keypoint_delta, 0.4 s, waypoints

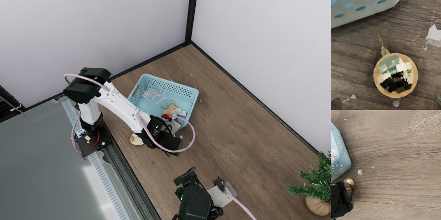R 108 591 125, 34 60 72, 59 46 -67, 94. L 14 802 360, 30 85 42, 77 5 -64, 58. Camera 832, 0 84 54, 100 0 0

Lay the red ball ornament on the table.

R500500500500499500500499500 L505397535475520451459531444
